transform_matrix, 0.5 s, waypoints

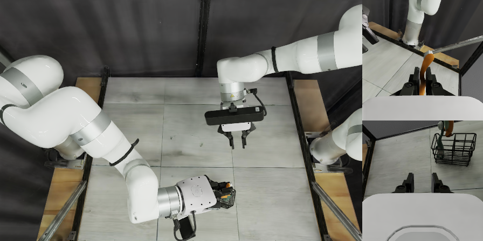R -43 -134 198, -71 -19 -68, 0 96 -27, 29. L -202 -77 235, 25 -93 -28, -90 -33 28, 10. Camera -328 64 981, 43 1 -90, 2 -100 0
right matrix: -0.707 -0.003 -0.707 -0.043 0.186 0.964 -0.190 -0.134 0.683 -0.266 -0.681 0.198; gripper: 0.029
left matrix: 0.357 -0.901 0.249 -0.202 -0.186 -0.329 -0.926 -0.077 0.916 0.284 -0.285 0.235; gripper: 0.010

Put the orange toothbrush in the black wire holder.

right matrix: -0.707 -0.003 -0.707 -0.043 0.186 0.964 -0.190 -0.134 0.682 -0.266 -0.681 0.198
left matrix: 0.348 -0.904 0.251 -0.205 -0.199 -0.332 -0.922 -0.077 0.916 0.271 -0.295 0.223; gripper: 0.000
